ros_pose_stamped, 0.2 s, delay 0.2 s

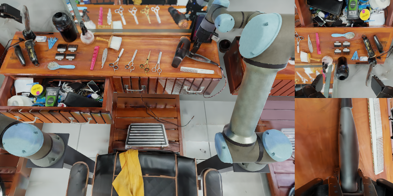R 572 -244 29, -28 29 -92, -88 31 37, 35. L 382 521 423, 48 -1 -88, 1 100 0, 88. Camera -162 24 925, 44 -1 -90, 2 -100 2
right_pose: {position: {x: 0.5715, y: -0.2441, z: 0.0289}, orientation: {x: 0.550, y: -0.809, z: -0.202, w: 0.036}}
right_gripper: {position: 0.0350}
left_pose: {position: {x: 0.3815, y: 0.5205, z: 0.4228}, orientation: {x: 0.006, y: 0.969, z: -0.003, w: 0.246}}
left_gripper: {position: 0.0876}

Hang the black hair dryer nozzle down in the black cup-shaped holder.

right_pose: {position: {x: 0.5425, y: -0.2690, z: 0.0895}, orientation: {x: 0.519, y: -0.841, z: -0.153, w: -0.004}}
right_gripper: {position: 0.0000}
